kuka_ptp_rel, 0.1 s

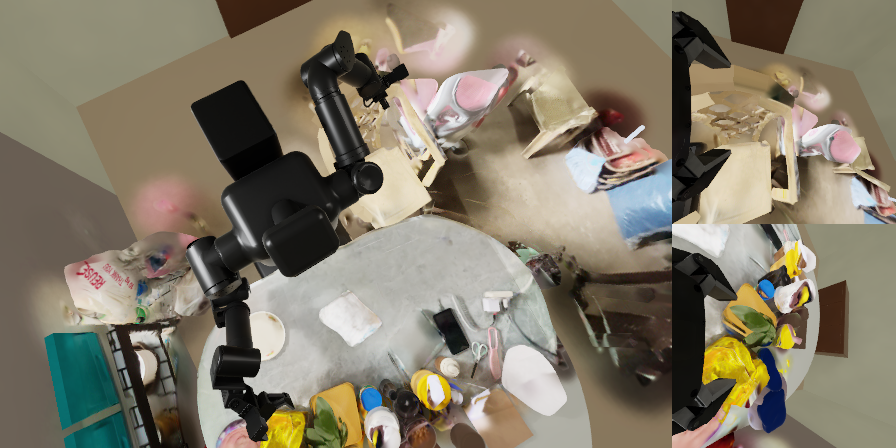R joints 0 -7 -15 -132 33 70 63, 462 -324 250, 77 24 -59, 29 -96 -1, 107. L joints 114 3 43 -109 101 14 20, -389 582 218, -34 45 -82, 93 2 -37, 107. Camera 269 -19 1409, -22 13 -97, 52 86 0

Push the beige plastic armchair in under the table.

L: PTP_REL {A1 -1.55, A2 0.68, A3 -0.31, A4 5.06, A5 -0.45, A6 -0.58, A7 -1.96}
